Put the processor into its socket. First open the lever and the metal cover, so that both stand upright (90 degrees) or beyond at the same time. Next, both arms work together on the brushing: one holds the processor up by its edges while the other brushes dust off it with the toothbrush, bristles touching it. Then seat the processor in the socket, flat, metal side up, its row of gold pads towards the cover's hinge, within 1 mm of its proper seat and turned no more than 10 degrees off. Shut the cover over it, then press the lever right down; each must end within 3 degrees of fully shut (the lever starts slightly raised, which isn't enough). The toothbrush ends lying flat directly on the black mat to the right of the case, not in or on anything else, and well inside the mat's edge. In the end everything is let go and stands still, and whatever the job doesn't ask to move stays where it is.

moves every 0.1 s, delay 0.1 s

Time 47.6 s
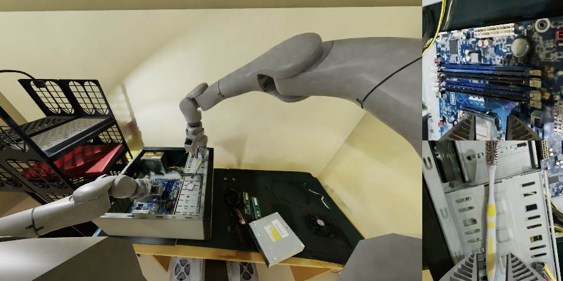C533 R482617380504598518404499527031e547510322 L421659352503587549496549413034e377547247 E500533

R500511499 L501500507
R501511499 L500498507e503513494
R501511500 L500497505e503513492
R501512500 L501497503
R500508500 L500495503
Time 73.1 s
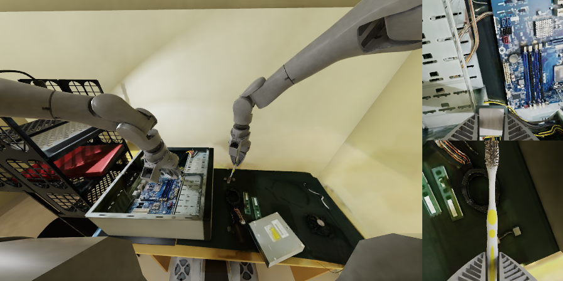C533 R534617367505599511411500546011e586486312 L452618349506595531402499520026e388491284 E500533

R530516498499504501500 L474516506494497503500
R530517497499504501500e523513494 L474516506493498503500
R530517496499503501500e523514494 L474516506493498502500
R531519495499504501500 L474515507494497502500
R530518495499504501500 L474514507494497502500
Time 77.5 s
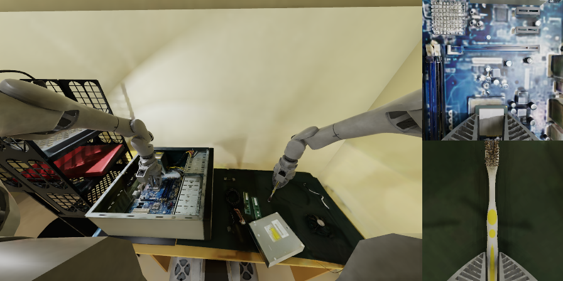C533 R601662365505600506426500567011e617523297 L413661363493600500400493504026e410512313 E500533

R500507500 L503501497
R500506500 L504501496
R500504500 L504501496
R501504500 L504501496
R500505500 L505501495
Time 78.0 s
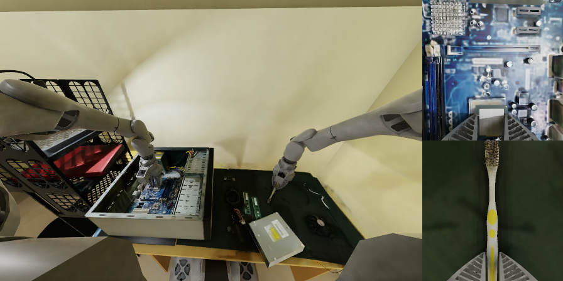C533 R601665365505600506426500567011e616525298 L413661363492600500400492504026e410512313 E500533

R500504500 L505500495
L504500495
L504500495
L503500496
L502500497
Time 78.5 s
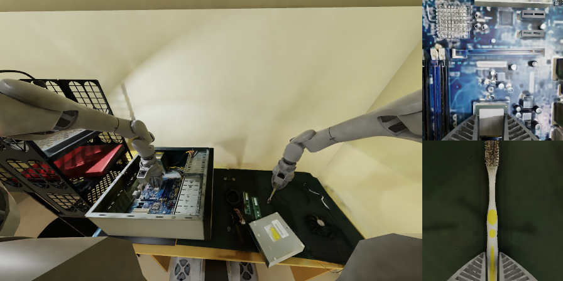C533 R601666365505600506426500567011e616526298 L414661362493600500400493504026e409512313 E500533

L502500497
L502500497
L501500497
hold
hold
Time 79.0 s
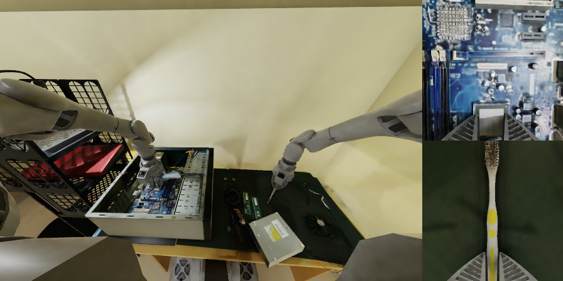C533 R601666365505600506426500567011e616526298 L415661362493600500400493504026e409512313 E500533

hold
R500499500499500500516 L500500500499500500514
R500499500499500500516 L500501500499500500507
R500499498499499500511
R500498498
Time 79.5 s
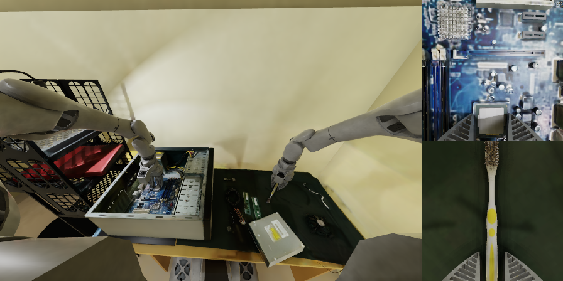C533 R601666365505600506426500568024e616525298 L415661362493600499400493503034e409512313 E500533

R501489498 L500495499
R501479498 L499491499
R501464495 L500479501
R500454492 L500470501
R499448493 L500465501
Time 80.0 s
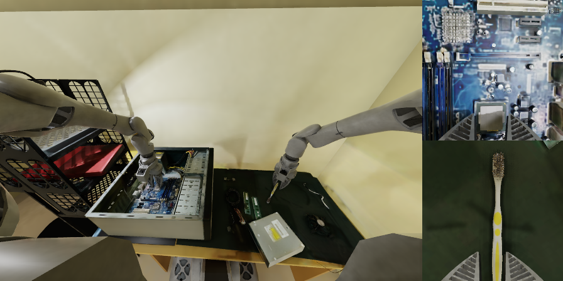C533 R601657362505600504426501567025e618521295 L415656361493600499400493504033e408509312 E500533

R500447494e517485470 L499463501
R500458497e513494475 L499477502
R499474498 L499491502e494497495
R500483498 Le495501497
R500486498 L499502497
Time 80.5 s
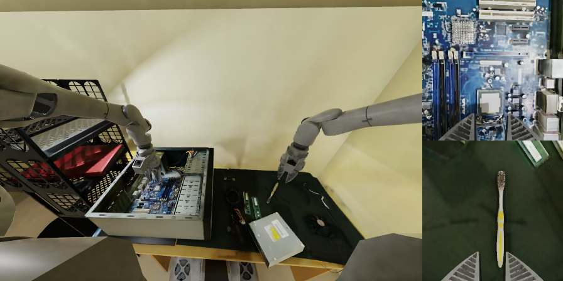C533 R601638359505600506426500567025e624514285 L415644362493600499400493503033e405502308 E500533

R501489497 L499501499
R501491498
R501493498
R500493497
R500493497
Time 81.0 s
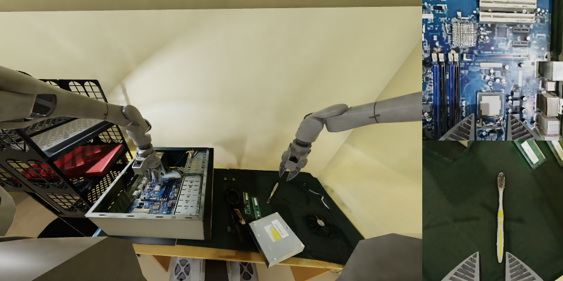C533 R601633358505600506426500567025e625513283 L415645361493600499400494503033e405503308 E500533

R501493498
R501495498
R500497498
R500499498
R501500498
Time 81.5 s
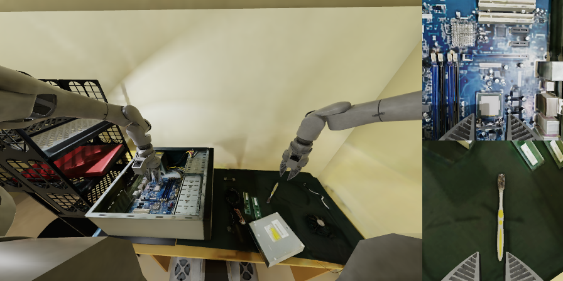C533 R601631358505600506426500567025e626513282 L415645361493600499400493503033e405503308 E500533

R501500498
R501500498
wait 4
L497496514501501497495
L494492528501501494495
L494494523500500495490
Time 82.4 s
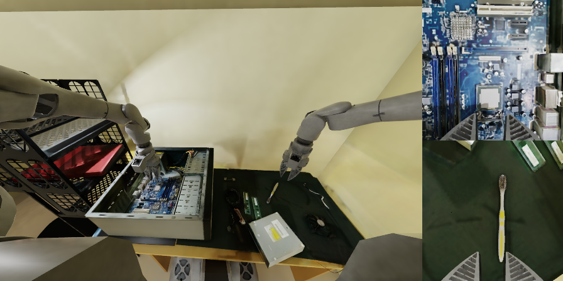C533 R601631357505600506426500567025e626513281 L414643366496600500400496505029e407504309 E500533

L498501523499500498490
L502506530500500500490
L503506520500500500492
L502513502499500500493
L500519495499500500495
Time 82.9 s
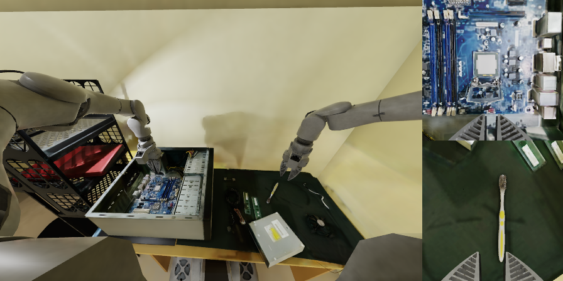C533 R601631357505600506426500567025e626513281 L413644377499600500400499504008e416509316 E500533

L500514485500500500495
L499506476
L499503471
L499505472
L500510475501499499505
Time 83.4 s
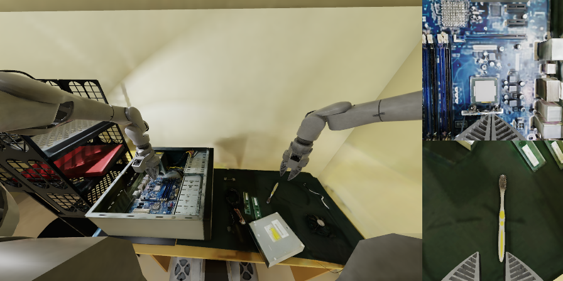C533 R601631357505600506426500567025e626513281 L412649367498600499400498505000e408509312 E500533

L501515478
L501518482
L500519484
L500518488
L500516491
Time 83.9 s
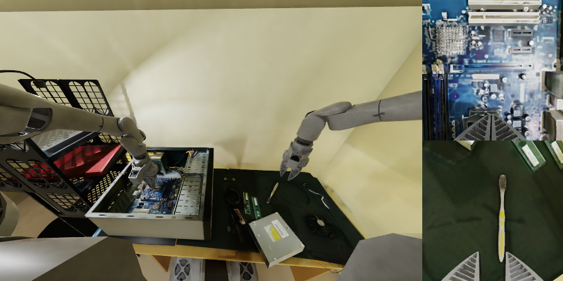C533 R601631357505600506426500567025e626513281 L412657357499600500400499505000e401510306 E500533

L500513494
L500512496
L501507498
L500503499
L501491505
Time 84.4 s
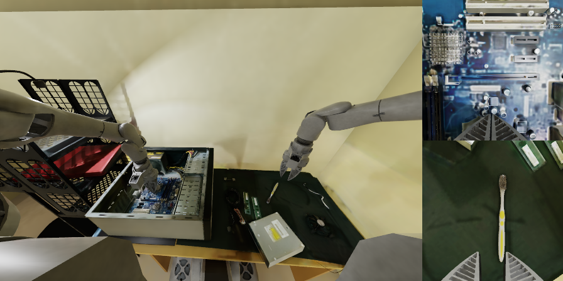C533 R601631357505600506426500567025e626513281 L412661355499600500400499505000e400512306 E500533

L502480509
L503472511
L504470513
L503482509
L502493504
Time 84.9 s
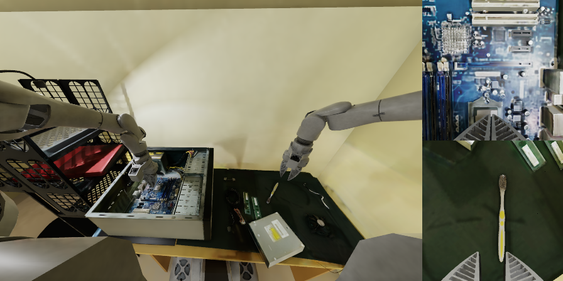C533 R601631357505600506426500567025e626513281 L413652359499600500400499505000e401508306 E500533

L502499500
L502499500
L502499500
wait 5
L501497514
L503494529
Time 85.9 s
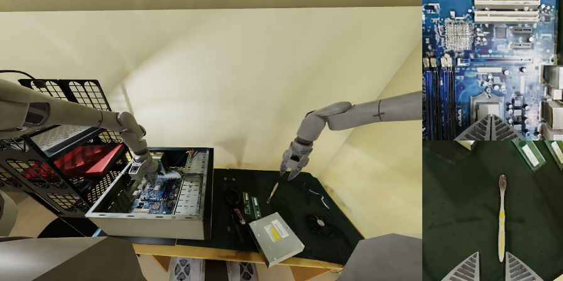C533 R601631357505600506426500567025e626513281 L413651361499600500400499504000e402507307 E500533

L504495528
L504497527
L503496532
L503497527
L514500514
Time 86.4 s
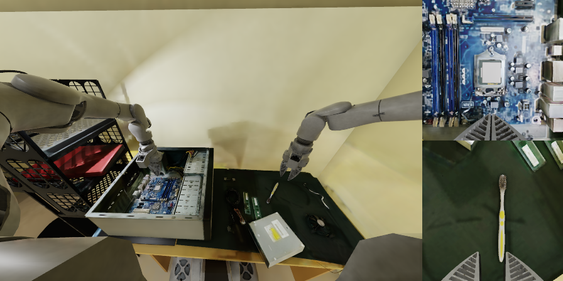C533 R601631357505600506426500567025e626513281 L415647376500600500400500504000e415510315 E500533

L525502506
L522501492
L511500481
L503499475
L498499472
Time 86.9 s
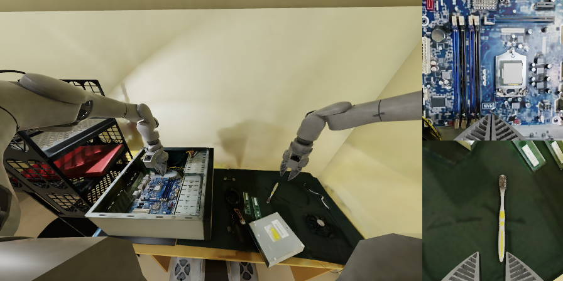C533 R601631357505600506426500567025e626513281 L423647373499600499400499505000e416509316 E500533

L498502471
L499505471
L499511473
L499515475
L498520480
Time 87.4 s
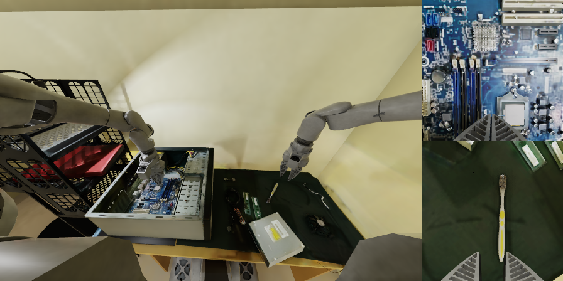C533 R601631357505600506426500567026e626513281 L423650358499600499400499505000e403506307 E500533

L498523484
L498522488
L499520492
L500516496
L499513498
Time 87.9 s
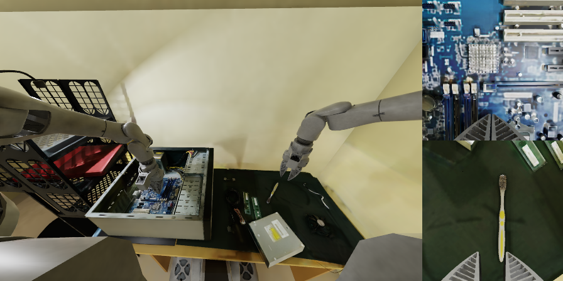C533 R601631357505600506426500567026e626513281 L422659352499600500400499504000e400510305 E500533

L499508500
L498504501
L499486508
L500471514
L503462521503500500500e493486491
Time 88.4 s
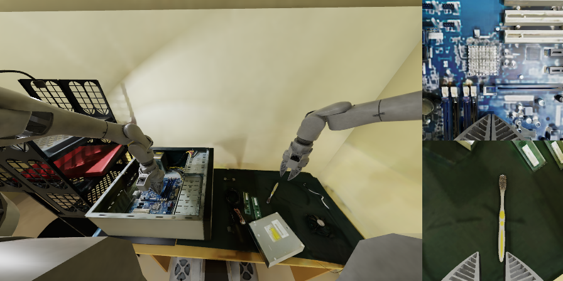C533 R601631357505600506426500567026e626513281 L422659352499600499400499504000e400510305 E500533

L506461525506500500500e488487487
L506465520507500499500
L508464522507500499500
L505477516505500499500
L502491507
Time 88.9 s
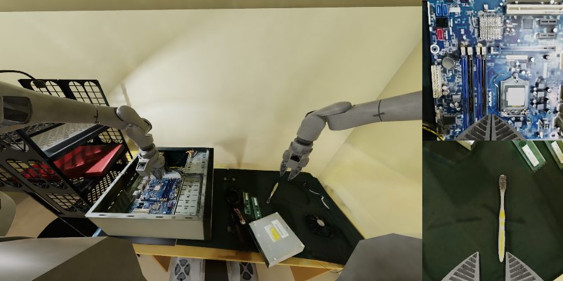C533 R601631357505600506426500567026e626513281 L425641363500600509400499504000e396503301 E500533

hold
hold
hold
hold
L502482497501500500540
L505463493502500500540
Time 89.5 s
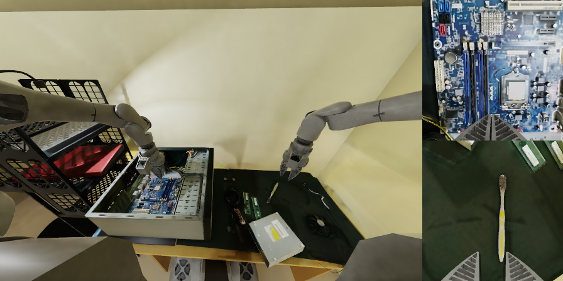C533 R601631357505600506426500567026e626513281 L425638363500599510400499505008e395502299 E500533

L506453491503500500540
L505453491503500500535
L505453491503500500524
L505453491503500500509e487491475
L506453492e488491476
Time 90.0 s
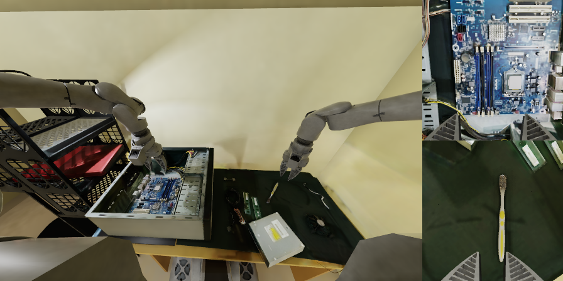C533 R601631357505600506426500567026e626513281 L428616359499599515400498504069e389494288 E500533

L505455490502500499500
L503472495
L501490499
hold
hold
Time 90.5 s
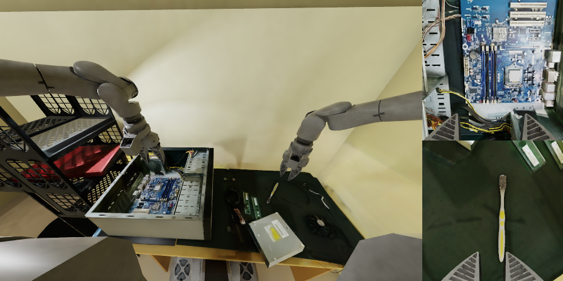C533 R601631357505600506426500567026e626513281 L430602357500598518400499504069e386491281 E500533

hold
hold
hold
hold
hold
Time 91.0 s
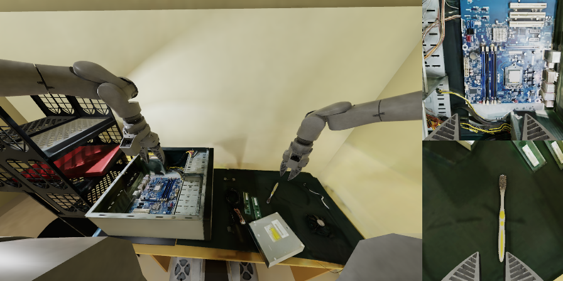C533 R601631357505600506426500567026e626513281 L430602357500598517400499504069e386491281 E500533

hold
hold
hold
hold
hold
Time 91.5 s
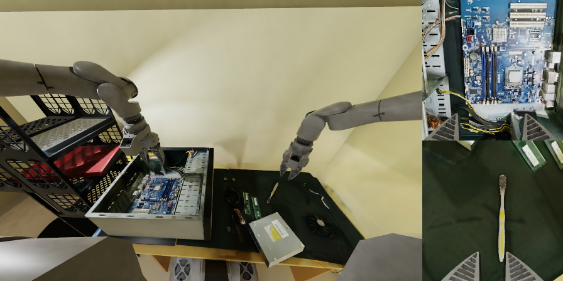C533 R601631357505600506426500567026e626513281 L430602356500598517400499504069e386491281 E500533

hold
hold
hold
hold
hold
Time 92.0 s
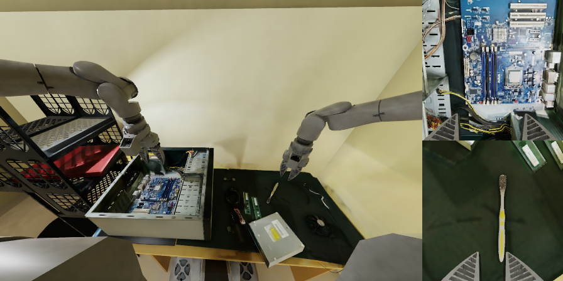C533 R601631357505600506426500567026e626513281 L430602356500598517400499504069e386491281 E500533

done
